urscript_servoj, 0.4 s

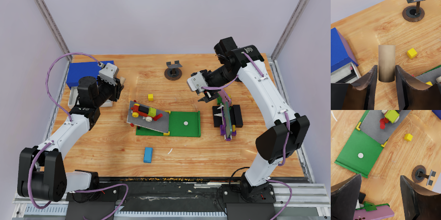R joints 20 97 105 -82 -43 -102, 302 -96 269, -5 71 -70, 80 45 40, 57. L joints -8 71 42 13 17 11, 390 211 206, 87 -41 -27, -45 -89 -10, 23. Camera -196 -4 958, 52 2 -85, 1 -100 -2
servoj([0.3467, 1.6958, 1.8372, -1.4326, -0.7577, -1.7747]) # right
rq_move(96) # right
servoj([-0.1332, 1.2469, 0.7317, 0.2287, 0.2929, 0.1964]) # left
rq_move(192) # left

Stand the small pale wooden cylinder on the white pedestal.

rq_move(94) # right
servoj([-0.2894, 1.2413, 0.6306, 0.5789, 0.3377, 0.2663]) # left
rq_move(255) # left
